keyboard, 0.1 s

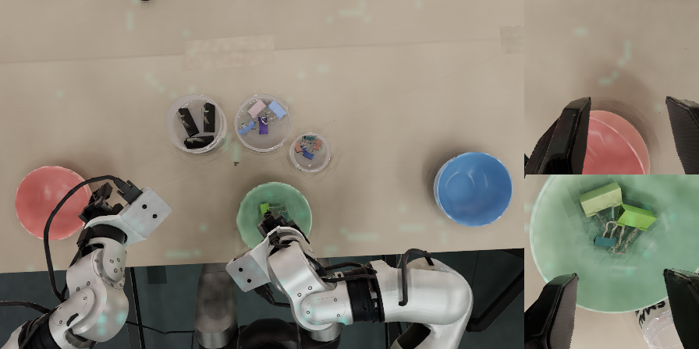R 27 629 -102, -4 99 11, -55 -11 83, 48. L -230 611 -49, -16 87 46, 50 48 -72, 44. Camera 722, -1 100 -2, 100 1 0

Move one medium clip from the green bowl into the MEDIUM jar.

R> a7 r2 s2 k1 q6 l2 z2
